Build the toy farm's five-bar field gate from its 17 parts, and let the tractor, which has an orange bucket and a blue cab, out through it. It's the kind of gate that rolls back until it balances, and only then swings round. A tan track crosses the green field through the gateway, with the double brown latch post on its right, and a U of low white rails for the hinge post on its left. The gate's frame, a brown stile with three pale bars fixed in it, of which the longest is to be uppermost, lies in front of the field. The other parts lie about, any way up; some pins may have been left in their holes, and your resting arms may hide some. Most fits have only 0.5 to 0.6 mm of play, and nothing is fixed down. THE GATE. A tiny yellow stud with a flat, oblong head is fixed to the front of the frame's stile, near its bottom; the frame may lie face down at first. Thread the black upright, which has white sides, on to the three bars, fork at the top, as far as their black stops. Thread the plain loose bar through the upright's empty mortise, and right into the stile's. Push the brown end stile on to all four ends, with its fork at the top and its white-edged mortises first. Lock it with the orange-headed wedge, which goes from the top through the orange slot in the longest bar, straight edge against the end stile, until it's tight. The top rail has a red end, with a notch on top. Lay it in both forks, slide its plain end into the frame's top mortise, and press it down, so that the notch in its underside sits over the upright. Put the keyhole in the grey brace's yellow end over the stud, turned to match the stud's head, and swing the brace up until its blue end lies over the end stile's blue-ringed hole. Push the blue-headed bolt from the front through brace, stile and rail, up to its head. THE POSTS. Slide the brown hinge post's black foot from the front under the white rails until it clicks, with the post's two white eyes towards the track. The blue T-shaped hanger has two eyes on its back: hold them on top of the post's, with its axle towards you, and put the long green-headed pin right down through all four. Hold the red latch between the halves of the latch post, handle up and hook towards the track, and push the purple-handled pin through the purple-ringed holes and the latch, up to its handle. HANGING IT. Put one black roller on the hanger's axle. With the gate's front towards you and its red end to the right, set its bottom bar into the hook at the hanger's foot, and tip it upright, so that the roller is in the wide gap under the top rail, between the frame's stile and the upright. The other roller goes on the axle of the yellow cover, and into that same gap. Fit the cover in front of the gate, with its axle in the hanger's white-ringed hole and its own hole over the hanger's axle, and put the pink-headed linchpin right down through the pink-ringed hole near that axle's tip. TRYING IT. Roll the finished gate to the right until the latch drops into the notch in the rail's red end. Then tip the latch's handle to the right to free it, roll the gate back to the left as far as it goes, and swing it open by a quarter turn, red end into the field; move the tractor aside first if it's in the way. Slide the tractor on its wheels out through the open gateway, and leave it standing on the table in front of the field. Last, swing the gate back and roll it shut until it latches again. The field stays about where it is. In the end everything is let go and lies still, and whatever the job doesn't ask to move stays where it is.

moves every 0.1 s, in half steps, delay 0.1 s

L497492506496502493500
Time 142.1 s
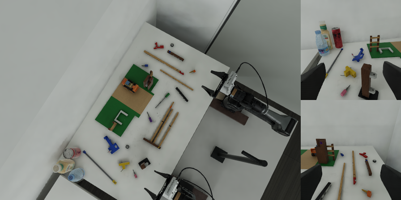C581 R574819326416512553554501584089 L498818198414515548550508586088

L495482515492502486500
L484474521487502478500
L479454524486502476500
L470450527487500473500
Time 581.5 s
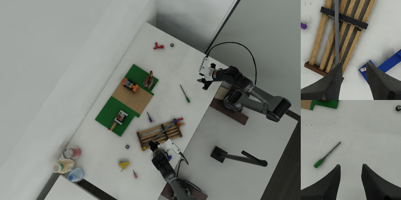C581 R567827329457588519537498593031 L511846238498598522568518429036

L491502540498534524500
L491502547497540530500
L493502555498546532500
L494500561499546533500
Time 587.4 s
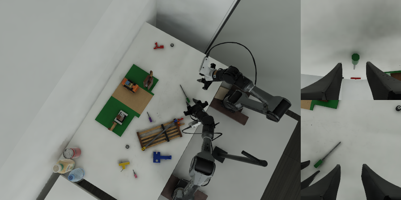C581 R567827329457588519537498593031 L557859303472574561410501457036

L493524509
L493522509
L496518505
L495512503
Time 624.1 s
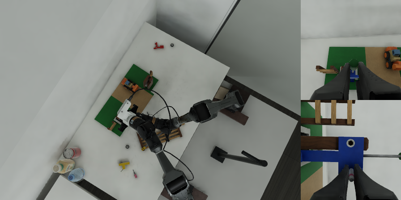C581 R467838283405497531502400498007 L459811280440571538552499585012

hold
hold
hold
hold
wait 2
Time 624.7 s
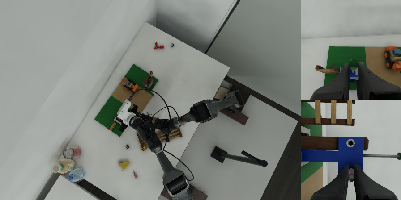C581 R467838283405497531502400498007 L459811280440571538552499585012

hold
L499508498
L500518500
L500526500
L500530500
L500532500
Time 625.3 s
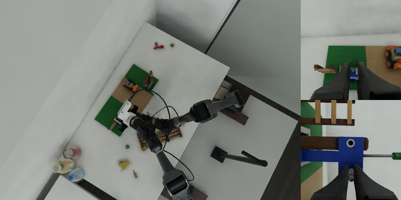C581 R467838283405497531502400498007 L459814280440571538552498585012

L500534500
L500532500
L500532500
L500530500
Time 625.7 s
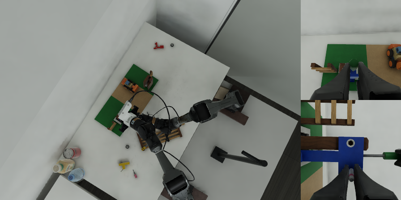C581 R467838283405497531502400498007 L459819280440570539552498585012

L500528500
L500528500
L499528498
L499528498
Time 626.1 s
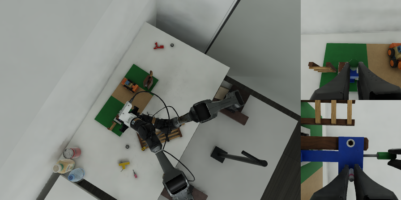C581 R467838283405497531502400498007 L459821280440570539552497585012

L499530498
L499530498
L499530498
L499534498
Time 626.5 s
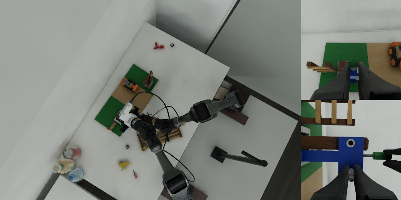C581 R467838283405497531502400497007 L459823280439569539553498585012

L502538499
L502536499497498495490
L501532497495498496490
L501528497495498496490
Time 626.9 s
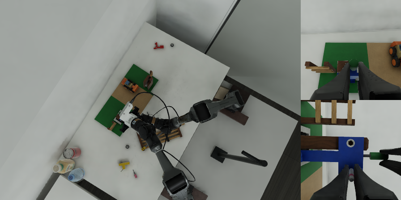C581 R467838283405497531502400497007 L459824280439569540553498585012

L501526497495498496490
L501526497497498495490
L501524497497498495490
L501524497495498496490
L502522499
L501520497
L501516497
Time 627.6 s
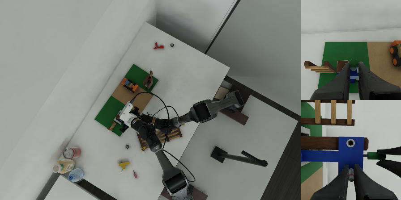C581 R467838283405497531502400498007 L459827280440570539553499585012

L500498496
L501498497
L501498497
L501498497
L501498497
L501498497
L500498496
L500498496
L500498496
L501498497
R500500500500500500516
R500500500500500500516
R500500500500500500511
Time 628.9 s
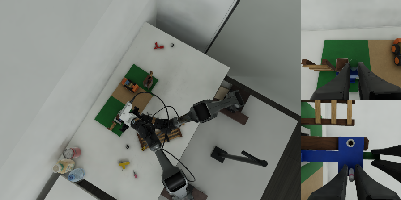C581 R467838283405497531502400498015 L459828280440570538553499585012

hold
hold
hold
hold
hold
hold
hold
L499502498
L499504498
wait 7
L502504499
L502504496
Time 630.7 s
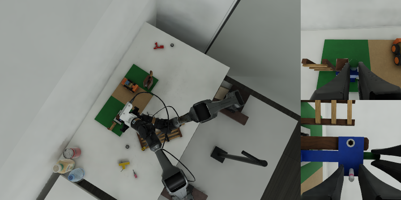C581 R467838283405497531502400498021 L459828280440570538552498585012

L503504498
L501504497
L501504497500498500514
L501504497500498500511
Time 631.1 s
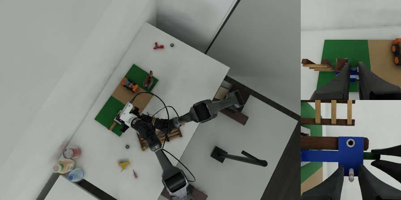C581 R467838283405497531502400498021 L459828280440570538553499585013

L502504499499500498508
L497486511
L497480515506504503500
L497480515506504503500
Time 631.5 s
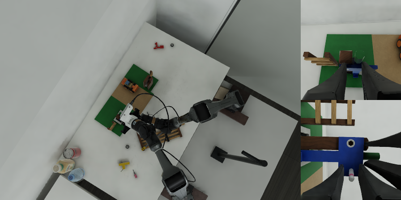C581 R467838283405497531502400498021 L460831278441573535551501586022

L501472513506504503500
L505464509504504502500
L511456503
L513450495
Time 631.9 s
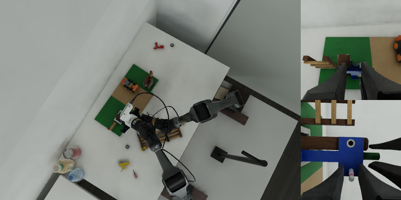C581 R467838283405497531502400498021 L460829279440572537552500585022

L512460493
L510476497
L507488500
L505492501
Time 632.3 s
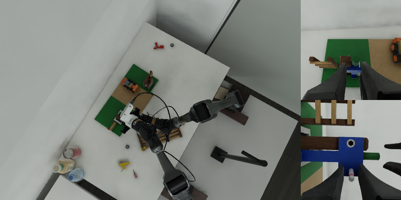C581 R467838283405497531502400498021 L461824278440571537552500585022

L505492501
L505492501
L504492502
L501494502
hold
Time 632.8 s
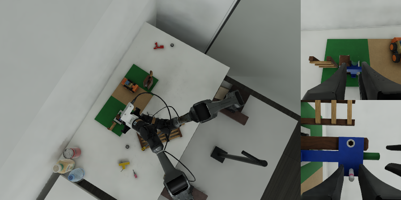C581 R467838283405497531502400498021 L461823278440571537553500585022

hold
hold
R514498489494496497500 L499484487
R529498478489490493500 L498468473501498502500
R554504473481484488500 L497462460
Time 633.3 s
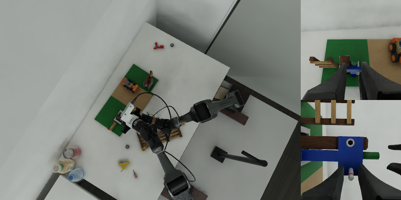C581 R468838283405498531502400499021 L462821278440571538553499585022

R571510467477480481500 L495470452498496501500
R555512472482482485500 L495490459
R546486487480490493500 L494500457495498499514
R539460500477496500500 L496500454493498500514
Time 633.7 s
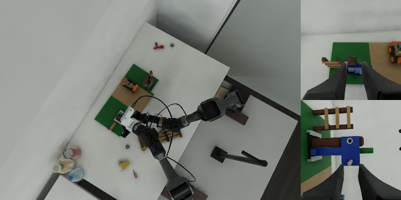C581 R478837279403507523495401510021 L462814273439569538552499585025

R533462504482498501500 L496504461495498499507
R515460526476504503519 L498504462
R502466543470508501519 L499506459495500499500
R497472546470508501509 L498508462495502499500
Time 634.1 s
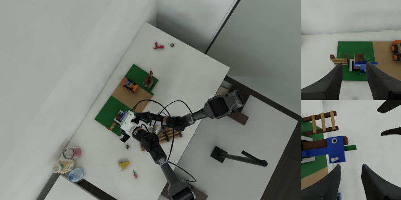C581 R481827280402506521499402521035 L462811267438569537552500585035

R494476564463512501500 L501508458495504499500
R493478571458512499500 L506508455495506499500
R494482576451514499500 L513514451492510498500
R493484578449514500500 L517520450492512498500
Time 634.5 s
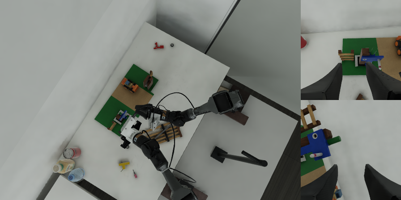C581 R481821289404508526503409540039 L464809259439570537554502584035

R495490577448514498500 L523530456491514496500
R496496576448512498500 L526536461492516495500
R500502574448514498500 L528544469492520495500
R501506573448514498500 L531548475492522495500
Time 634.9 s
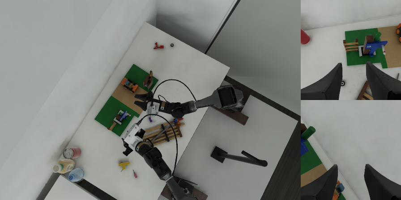C581 R480817301406514530509423563039 L468810251443573538561506579035

R504510570448514498500 L534554482492522495500
R506512569446514499500 L534558487494520497500
R509514567446514499500 L534562494495520496500
R510514564446516499500 L531564498496520498500
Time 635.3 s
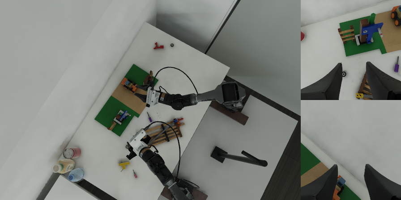C581 R481816312408522534516443581039 L475815246449575541570509570035

R513516562448516498500 L528568504497520499500
R514518559448516498500 L526570508497518499500
R516524558448516498500 L522574513498516501500
R517530557447516496500 L519576517497512502500
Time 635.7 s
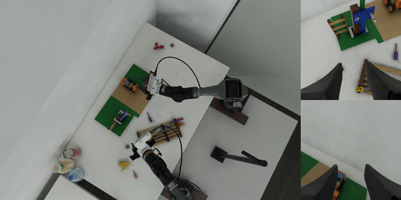C581 R483816320411529535524464590039 L480822245453576544577512562035

R519536556447518496500 L519576528499512503500
R520538553447518496500 L516578535498512501500
R522538550445518497500 L519578540501512497500
R524538549445520497500 L523574542501512495500
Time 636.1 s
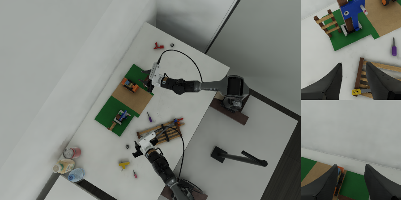C581 R487819331415539536536491593039 L483831248454575548582515555035

R525532546446520499500 L528570544505512492500
R525528543448518498500 L531566545505512492500
R527524542447520501500 L534564545506512490500
R528522539445520502500 L535562544506512490500
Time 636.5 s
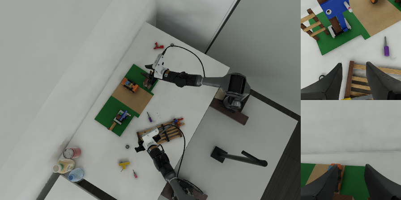C581 R491821338419546535547515587039 L488837254458574553586514549035

R519520524461514500500 L524550530504508491500
R516520519462514499500 L522548526503506489500
R516522516465512500500 L521546525503504489500
R517520518462512499500 L524548525505504488500
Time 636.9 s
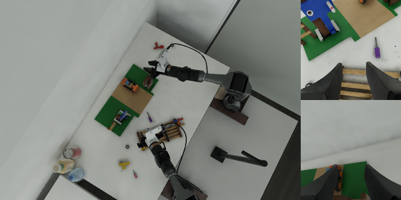C581 R495821344421551534554532577039 L491841259462573557589512544035

R511520510471508498500 L517540518504502491500
R510520506473506497500 L515538514503502489500
R508520502476506498500 L513536513501502490500
R509520504475506496500 L515538514501504490500
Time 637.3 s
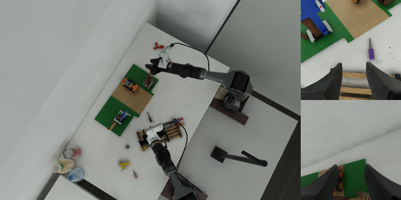C581 R497821347422553533559542569039 L494844262465573559590509542035

R509522504477504497500 L515538514501504490500
R509522504476504495500 L515536514503504489500
R509522504477504497500 L515536514503502489500
R507520500481504495500 L516534511501502490500
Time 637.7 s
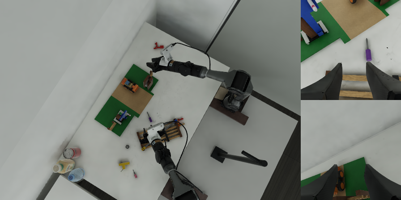C581 R498821349423555532561549563039 L495846264467573560591509540035

R503520498486500496500 L513530506501500490500
R501520495488500495500 L509528504499500491500
R500520496490498494500 L508526502499498491500
R500518496490498494500 L507528500499498491500
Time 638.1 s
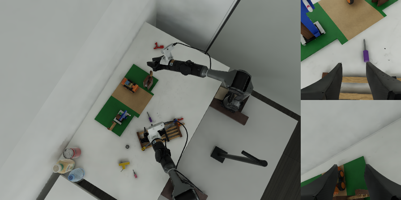C581 R499821349423556532562551560039 L496846265468572561592507539035

R500518496491498496500 L507528500499498491500
R501520497492498495500 L505522501499498494500
R501518497 L503514498
R499514498 L502508496
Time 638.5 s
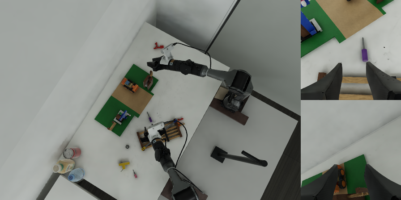C581 R499822349424558530562552559039 L496849266470573561592505539035

R499508498 L501504497
hold
hold
hold
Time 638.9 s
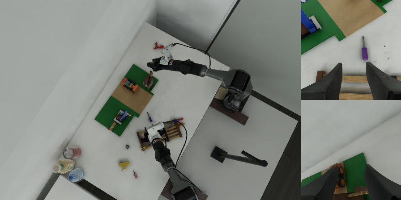C581 R499823348424559529562552559039 L496849265470574560592505540035

R512502512485510502500 L510504517506504499500
R523502524472518503500 L521506536510508497500
R531498533462524506500 L523516542510508494500
R534492534458524508500 L518520543508506493500
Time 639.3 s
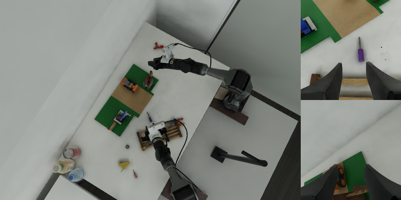C581 R501824351426561528566557549039 L499851268473573562593502538035

R533484529459524510500 L508508533507502496500
R533478525456526512500 L500494523506500499500
R534476522456526512500 L497486515507500500500
R534478522456526512500 L496484514505500501500
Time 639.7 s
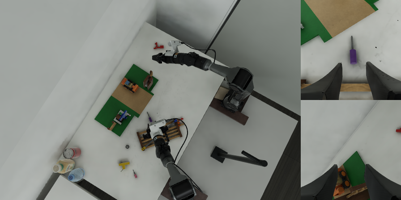C581 R506823357428564525569568524039 L501855270476574563593499536035

R534482519455526510500 L496486514505500501500
R533486517455526510500 L495486512
R532492516452526510500 L496488509
R531496514454526509500 L499492505
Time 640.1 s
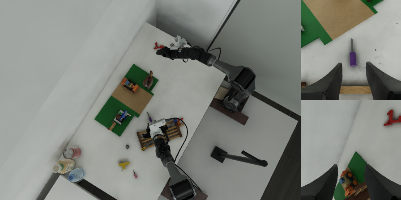C581 R512821362428566521567574497039 L500854272476573564593499536035

R532496511452526510500 L499494503
R532498511452526510500 L499496503
R531498510452526510500 L499496503
R528498509452524510500
